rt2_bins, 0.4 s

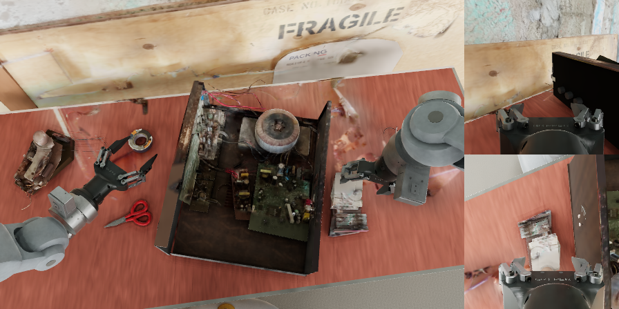R 391 -297 136, 2 7 -100, 28 96 7, 81. L 507 199 97, 80 -55 -24, -57 -82 0, 82. Camera 157 -4 914, 37 -2 -93, -1 -100 1

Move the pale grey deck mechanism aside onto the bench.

0 130 129 99 128 128 128 48 128 128 128 128 128 128 48
